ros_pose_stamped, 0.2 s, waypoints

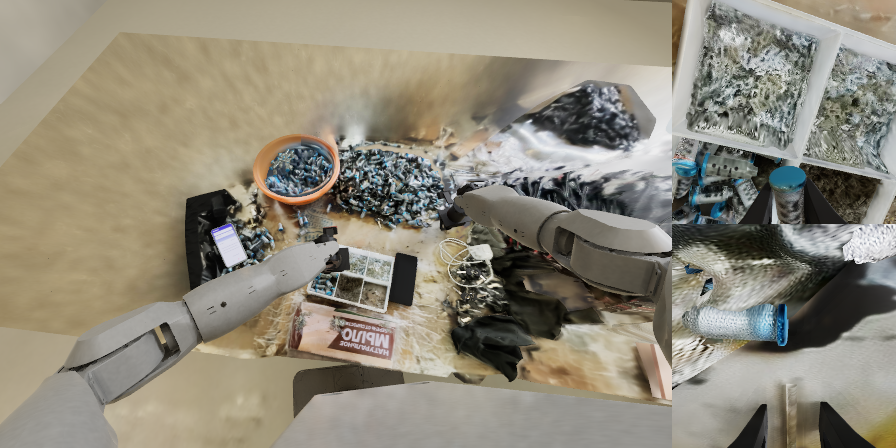R 602 -412 12, 3 2 -100, 15 -99 -2, 27. L 465 21 95, 17 -14 -98, -6 -99 13, 16. Base. Head -6 62. Camera 166 52 931, 47 -5 -88, -11 -99 0
right_pose: {position: {x: 0.6016, y: -0.4117, z: 0.0123}, orientation: {x: -0.997, y: -0.073, z: -0.015, w: 0.010}}
right_gripper: {position: 0.0270}
left_pose: {position: {x: 0.4649, y: 0.0214, z: 0.0947}, orientation: {x: 0.994, y: -0.025, z: 0.085, w: 0.068}}
left_gripper: {position: 0.0164}
base: {forward: 0.0000, left: 0.0000, turn_left: 0.000}
head: {pan: -0.104, tilt: 1.081}

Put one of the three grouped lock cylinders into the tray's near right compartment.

right_pose: {position: {x: 0.6008, y: -0.4106, z: 0.0106}, orientation: {x: -0.997, y: -0.076, z: -0.017, w: 0.005}}
right_gripper: {position: 0.0264}
left_pose: {position: {x: 0.4640, y: 0.0097, z: 0.1015}, orientation: {x: 0.992, y: -0.038, z: 0.094, w: 0.072}}
left_gripper: {position: 0.0000}
base: {forward: -0.0002, left: 0.0001, turn_left: 0.001}
